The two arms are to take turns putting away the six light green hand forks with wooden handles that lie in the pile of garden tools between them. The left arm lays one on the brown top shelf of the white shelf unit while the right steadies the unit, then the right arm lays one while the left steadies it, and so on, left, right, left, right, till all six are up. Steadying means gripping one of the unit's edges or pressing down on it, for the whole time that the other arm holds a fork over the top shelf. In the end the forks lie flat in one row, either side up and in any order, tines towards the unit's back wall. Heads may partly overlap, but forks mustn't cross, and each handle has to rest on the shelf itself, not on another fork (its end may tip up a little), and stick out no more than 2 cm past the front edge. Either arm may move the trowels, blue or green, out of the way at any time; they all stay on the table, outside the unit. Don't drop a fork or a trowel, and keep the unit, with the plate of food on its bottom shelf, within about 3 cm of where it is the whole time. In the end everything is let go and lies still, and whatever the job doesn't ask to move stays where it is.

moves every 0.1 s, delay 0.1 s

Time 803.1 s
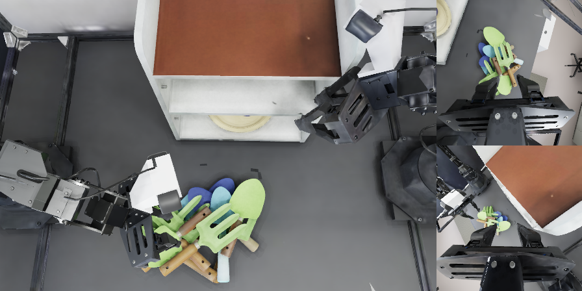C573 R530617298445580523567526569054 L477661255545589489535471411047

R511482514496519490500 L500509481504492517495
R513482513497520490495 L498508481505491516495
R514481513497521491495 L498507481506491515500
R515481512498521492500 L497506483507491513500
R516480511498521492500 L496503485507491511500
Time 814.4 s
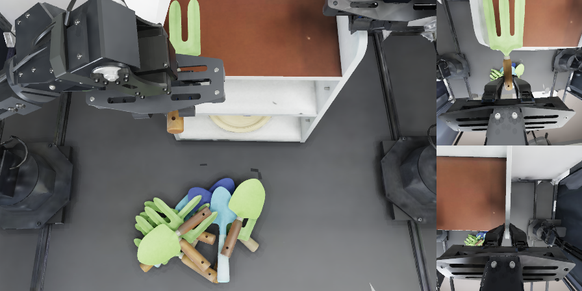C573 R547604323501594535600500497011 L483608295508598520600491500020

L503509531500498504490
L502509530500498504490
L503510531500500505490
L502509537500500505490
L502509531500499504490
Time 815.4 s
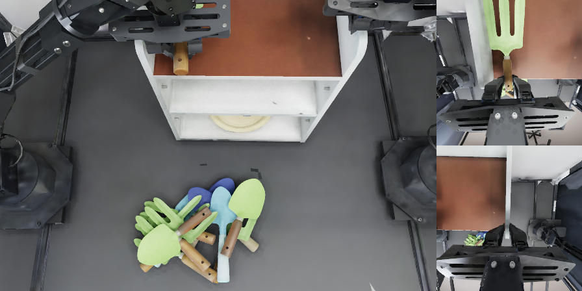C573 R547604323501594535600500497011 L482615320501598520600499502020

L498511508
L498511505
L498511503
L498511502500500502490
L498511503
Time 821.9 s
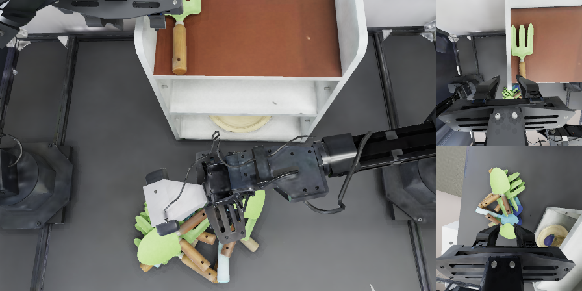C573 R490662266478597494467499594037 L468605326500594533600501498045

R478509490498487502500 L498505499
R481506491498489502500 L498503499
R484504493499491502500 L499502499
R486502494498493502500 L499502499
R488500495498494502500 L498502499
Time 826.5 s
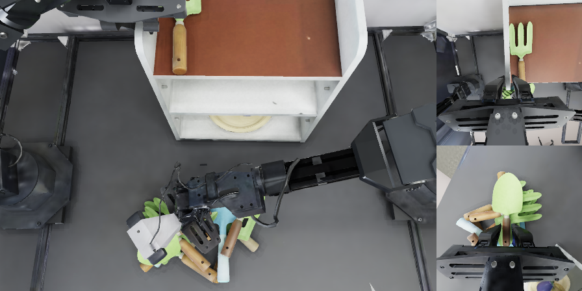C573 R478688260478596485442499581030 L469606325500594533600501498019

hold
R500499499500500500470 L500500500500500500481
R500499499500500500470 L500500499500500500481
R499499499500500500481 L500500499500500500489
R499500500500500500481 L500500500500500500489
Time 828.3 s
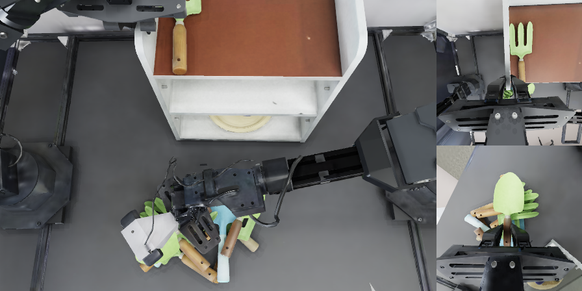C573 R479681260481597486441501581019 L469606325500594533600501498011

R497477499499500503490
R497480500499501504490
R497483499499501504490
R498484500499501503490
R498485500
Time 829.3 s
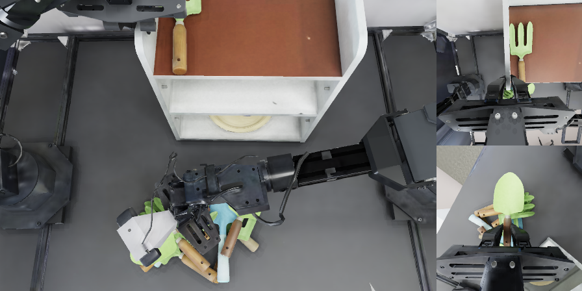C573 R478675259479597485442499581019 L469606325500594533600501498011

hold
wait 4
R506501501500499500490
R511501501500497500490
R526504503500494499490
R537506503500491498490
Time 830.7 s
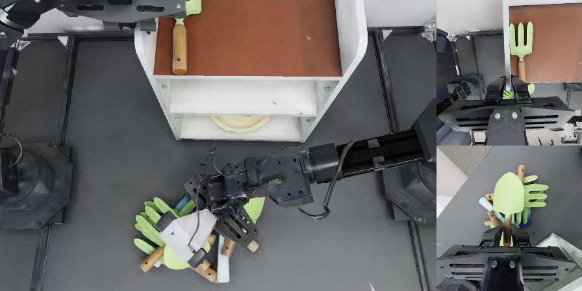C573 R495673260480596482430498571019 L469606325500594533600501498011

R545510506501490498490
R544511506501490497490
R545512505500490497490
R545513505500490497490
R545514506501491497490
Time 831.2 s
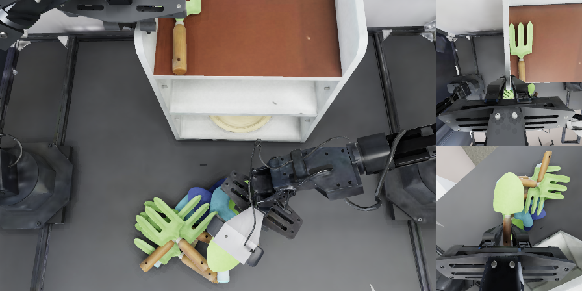C573 R515673261483596480418497558019 L469606325500594533600501498011

R545515506501491496490
R546518506501490496490
R545520505501491496490
R538530504501493496490
R532540503500494496490
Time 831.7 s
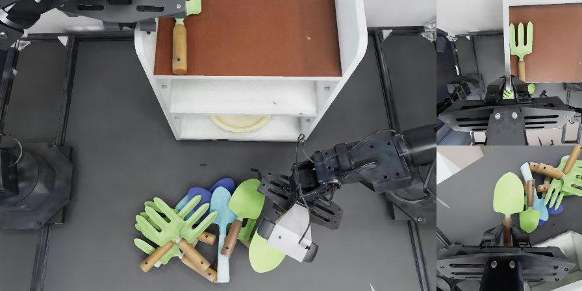C573 R531676263485597479411496546019 L469606325500594533600501498011

R528544502500494495490
R521533502501497496490
R514532502501499496490
R510533502501499495490
R509535502500499495490
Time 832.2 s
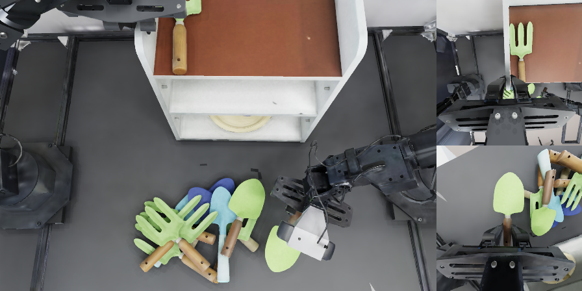C573 R536686263485596478409495542019 L469606325500594533600501498011

R511533501500499494490
R510530502501500494490
R510527503501500494490
R510523503501500494490
R511523502501500494490
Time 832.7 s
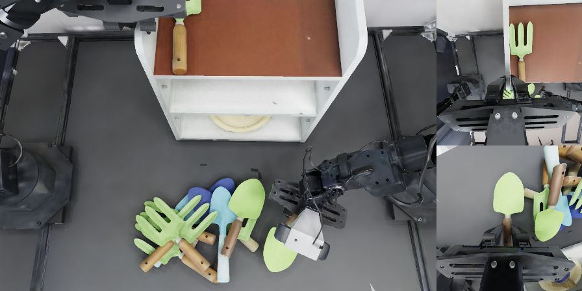C573 R536691263485596478409495541019 L469606325500594533600501498011

R512524503501500494490
R511525502501500494490
R512525502501499494490
R511522502500499494490
R512518502500499495490
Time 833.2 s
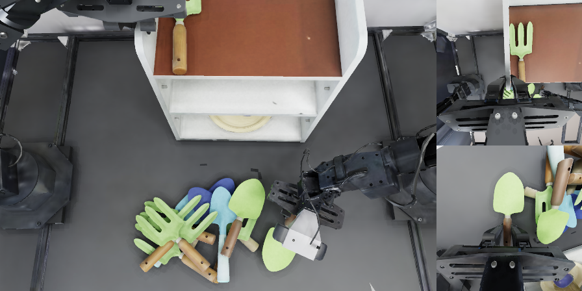C573 R536694263485596478409495541019 L469606325500594533600501498011

R512516502501500494490
R511516503501500494490
R511516503501500494490
R511516503501500494490
R509512502501500496490
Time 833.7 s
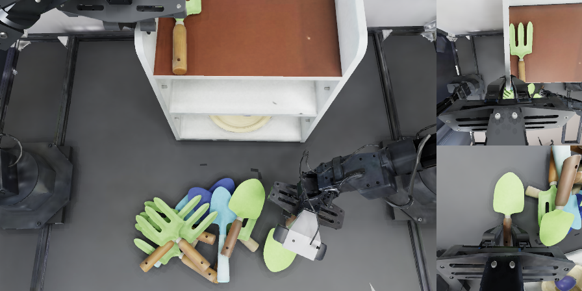C573 R537697263488597478409498541019 L469606325500594533600501498011

R505507502
R503504502
R502502501
hold
hold
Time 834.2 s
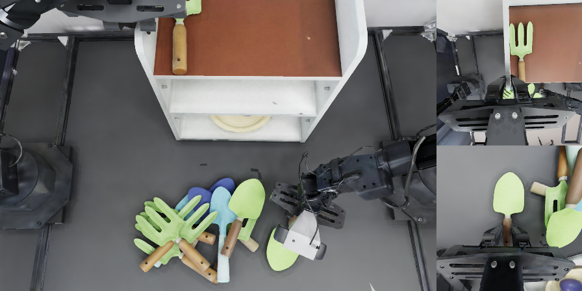C573 R539698264490597479409499541019 L469606325500594533600501498011

hold
R499500500500501500519
R500500499500500500519
R500500500500500500516
hold
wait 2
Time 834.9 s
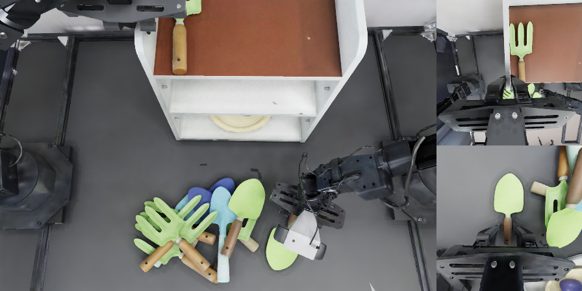C573 R539699264490597479409499540037 L469606325500594533600501498011

hold
R500493500
R500487500
R499469500
R496453499
R491441497499504502500
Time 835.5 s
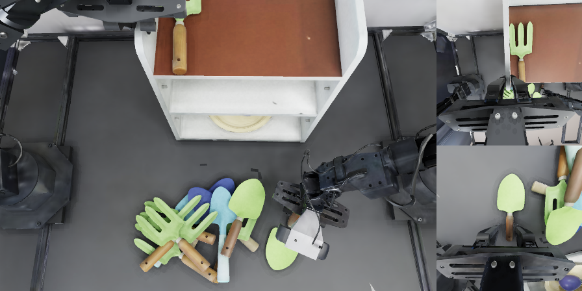C573 R540694264492597479409501541037 L469606325500594533600501498011

R486435496500508502500
R480448494500514502500
R476462492500518502500
R474478490500520502500
R472486490501520502500
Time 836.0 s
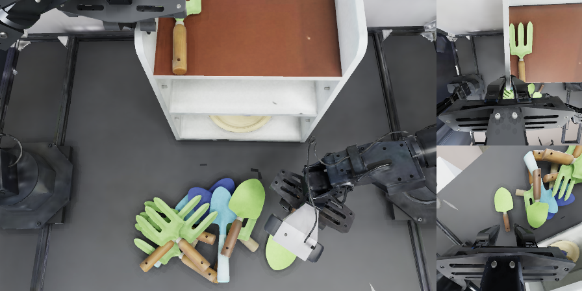C573 R533674263487598482421501562037 L469606325500594533600501498011

R472492489501520501500
R472493489501520501500
R472493489501520501500
R471493489501520502500
R472494490501520502500
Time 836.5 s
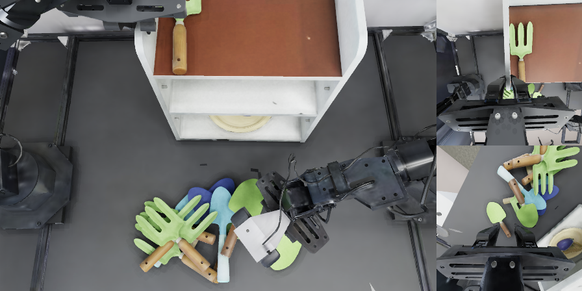C573 R523673260483598489444500583037 L469606325500594533600501498011

R471493489500520502500
R472493489500520501500
R472492490500520501500
R472492489500520501500
R472491489501521502500
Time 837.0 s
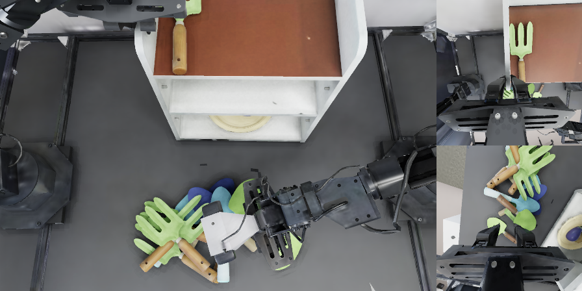C573 R512673257482598495475500597037 L469606325500594533600501498011

R472491488501521502500
R472490489501520502500
R472490490500520502500
R472490489500520502500
R472490489500520502500
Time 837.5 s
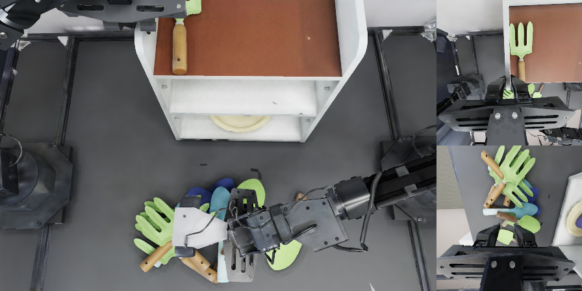C573 R500672253483598503513499599037 L469606325500594533600501498011

R473489489500520502500
R473488489500520502500
R473489489500521502500
R474488489500520502500
R477488491500517502500
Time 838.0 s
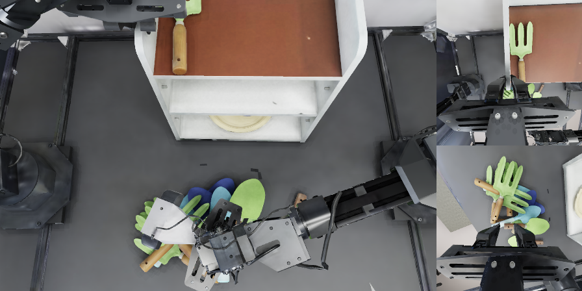C573 R491672251486599509543498590037 L469606325500594533600501498011

R481487492500513503500
R484487493500510503500
R487486493500508503500
R488486494500508503500
R489486495500507503500
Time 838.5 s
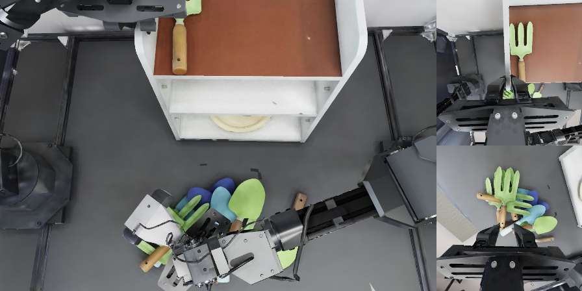C573 R484672249489599512561497579037 L469606325500594533600501498011

R491487495500506503500
R492487495500505503500
R491486496500505503500
R493486496500503503500
R495486497500502504500
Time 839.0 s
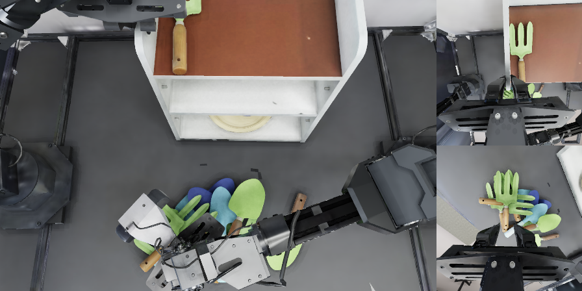C573 R481672248491599513567497574037 L469606325500594533600501498011

R497487498500501504500
R497487497500500504500
R498487497500500503500
R498487497500500503500
R498488498
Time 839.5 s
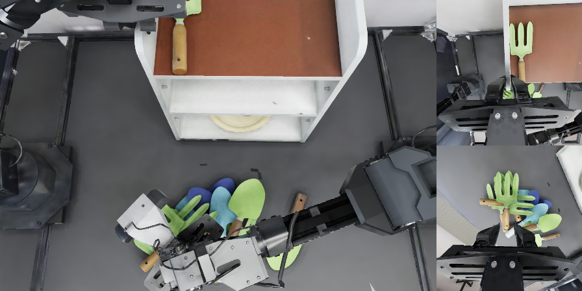C573 R481672247490599513568497574037 L469606325500594533600501498011

R499490498
R499492500
R499492500
R499492500
R500495500
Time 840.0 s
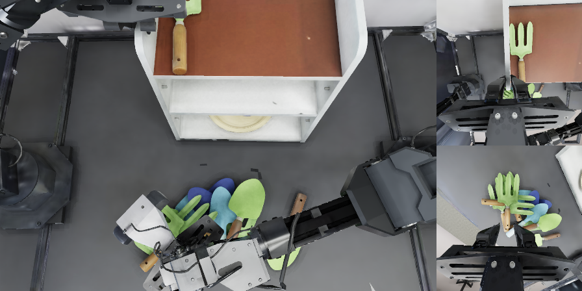C573 R480670247488598513568498574037 L469606325500594533600501498011

R500496500
R500498501
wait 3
R500504499499500499500
R501508499498500497500
R501519497495500494500
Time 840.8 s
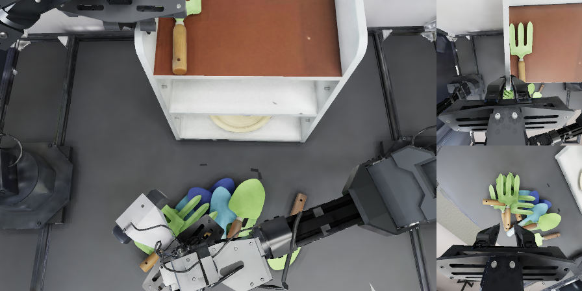C573 R480669247488598512568499574037 L469606325500594533600501498011

R501530498493500491500
R501544500492501489500
R500551503492501488500
R500548503494501491500
R500542503497500494500
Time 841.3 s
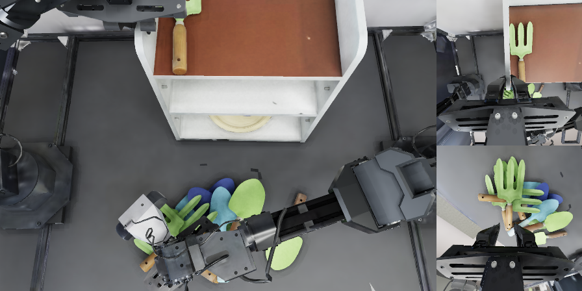C573 R481680245499600501569500573037 L469606325500594533600501498011

R501535503499500496500
R503532502500499496500
R503526503500499497500
R504522503500500497500
R504517503501500497500
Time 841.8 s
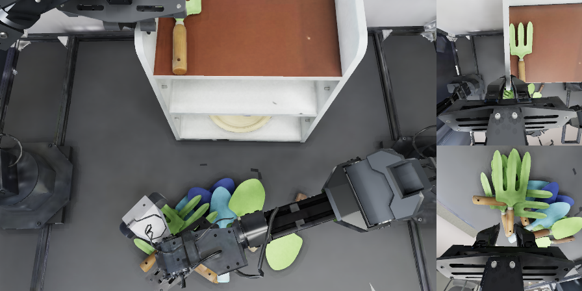C573 R480687245499600500568501573037 L469606325500594533600501498011

R502514503500500497500
R502512504500500497500
R502512503500500497492
R502510503501500498492
R501509503501500498495
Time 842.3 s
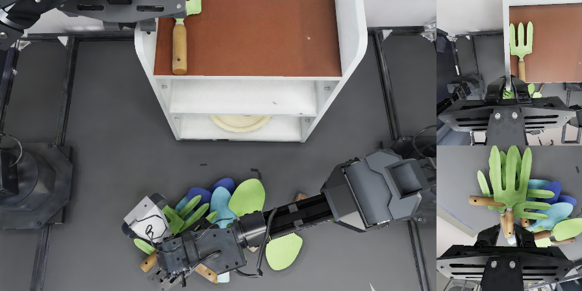C573 R481689245501600500568500573030 L469606325500594533600501498011

R501505501
R500502501
hold
R499499500500500501470
R499498500500500501470
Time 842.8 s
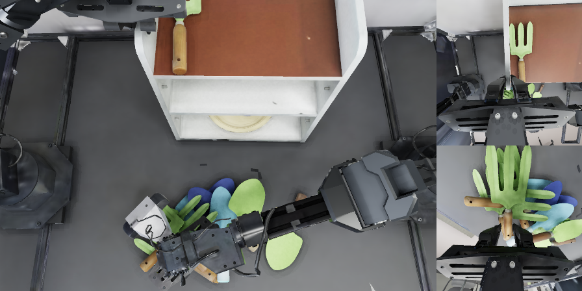C573 R481691245502600500568498573019 L469606325500594533600501498011

R500499499500500500481
R500499500500500500481
R500499499500500500481
R500493499
R499487500
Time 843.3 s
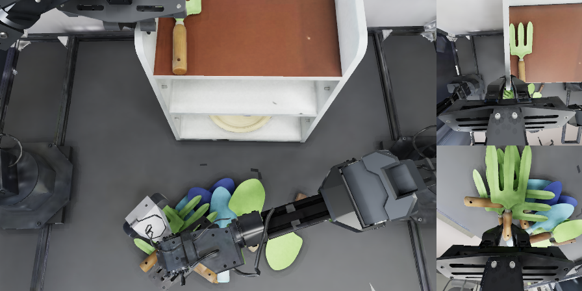C573 R481691245502600500568498573020 L469606325500594533600501498011

R500473499
R499462500
R499464500
R500472500
R500485501
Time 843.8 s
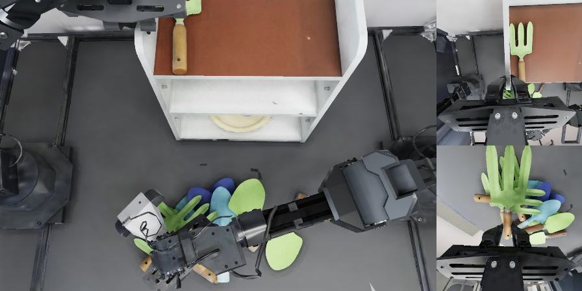C573 R481678245502600500568498573020 L469606325500594533600501498011

R500493500
R500498500
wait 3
R503493502500502500490
R506488504500504501490
R516475509500509501490
